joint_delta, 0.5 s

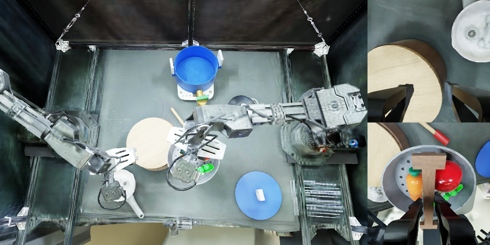R joints 7 17 -26 13 92 -61, -103 -13 240, -24 5 -97, -33 -95 3, 16. L joints -33 -18 35 14 62 35, -112 203 151, 7 -26 -96, -25 93 -27, 38. Camera -211 12 924, 29 1 -96, 2 -100 0

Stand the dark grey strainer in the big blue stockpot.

R423466543499482522484 L500500500500500500501
